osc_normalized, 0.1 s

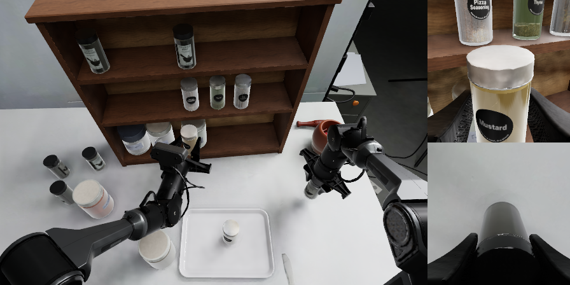R 325 -309 97, -2 -1 -100, -89 -45 2, 42. L 427 47 211, 93 -36 -5, -36 -93 -1, 42. Camera 9 -3 778, 58 -2 -81, -6 -100 -2

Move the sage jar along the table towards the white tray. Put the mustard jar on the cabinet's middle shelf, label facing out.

[-0.012, 0.046, -0.007, 0.001, 0.004, -0.112, 1.00, 0.006, 0.074, 0.045, -0.008, -0.002, 0.078, 1.00]
